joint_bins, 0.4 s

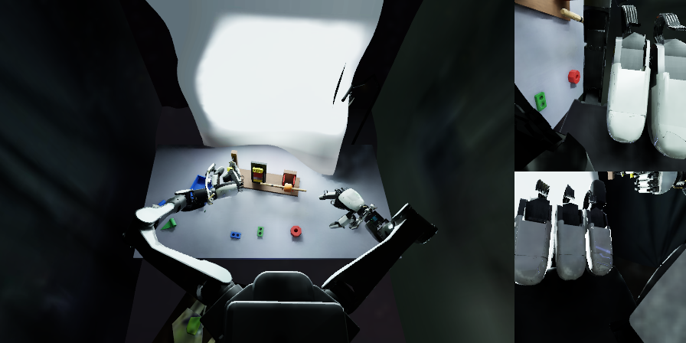R joints -84 -41 59 3 86 -18, 350 -213 159, -23 91 -33, -90 -33 -28, 94, tips 37 138 74, 41 13 82, 22 79 11, 36 77 -2, 48 77 -19. L joints 48 -50 70 49 -61 120, 497 201 200, 91 -5 -42, -7 -100 -2, 44, tips 18 -108 82, 20 -37 84, 16 -73 18, 32 -72 8, 49 -71 -4. Camera -127 50 1248, 51 3 -86, 6 -100 0

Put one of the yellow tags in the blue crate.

128 128 128 128 128 128 255 128 128 128 128 128 128 128 128 128 128 128 128 128 128 128 127 128 128 130 128 126 63 129 134 127 129 123 127 128 128 128 128 128 128 128 128 128
